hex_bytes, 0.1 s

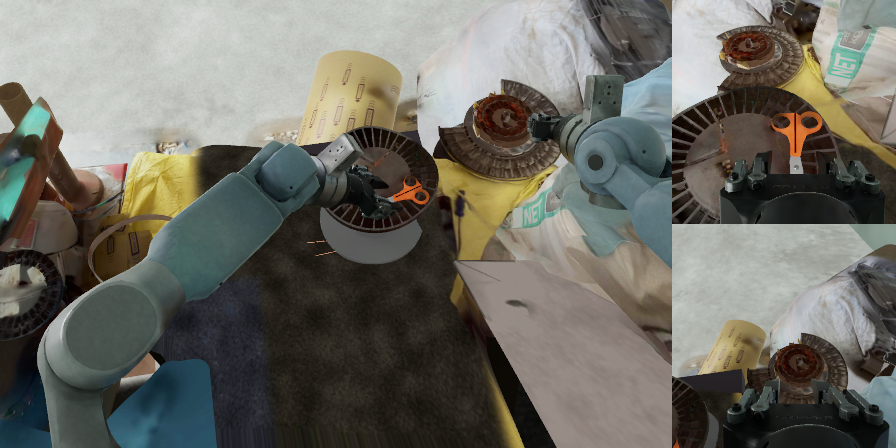R 336 819 626, 0 70 72, 100 0 -1, 35. L 101 975 570, 60 74 32, 47 0 -88, 50. Camera 1106, 0 88 47, 100 0 0

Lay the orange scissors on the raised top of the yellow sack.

800800800800800800A728077FC80580680C805901
